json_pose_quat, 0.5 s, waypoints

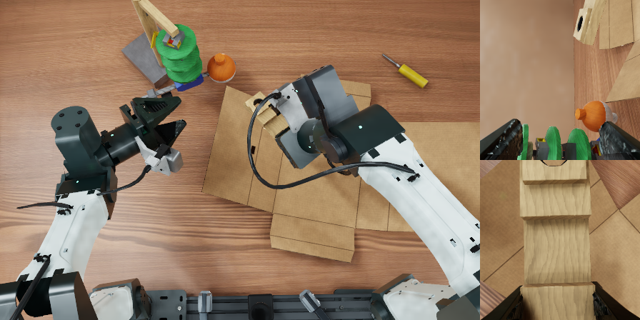R 303 -62 172, 33 33 -89, 63 -77 -5, 44. L 341 147 210, 58 -79 -19, -32 0 -95, 47. Camera 20 2 890, 32 4 -95, -1 -100 -5
{"right": {"position": [0.303, -0.062, 0.172], "rotation": [0.103, -0.917, -0.320, -0.213], "gripper": 0.044}, "left": {"position": [0.341, 0.147, 0.210], "rotation": [0.117, -0.332, 0.697, -0.625], "gripper": 0.047}}

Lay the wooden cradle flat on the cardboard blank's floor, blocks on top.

{"right": {"position": [0.267, -0.147, 0.121], "rotation": [0.004, -0.971, 0.000, -0.240], "gripper": 0.000}, "left": {"position": [0.389, 0.211, 0.166], "rotation": [-0.030, -0.575, 0.642, -0.506]}}
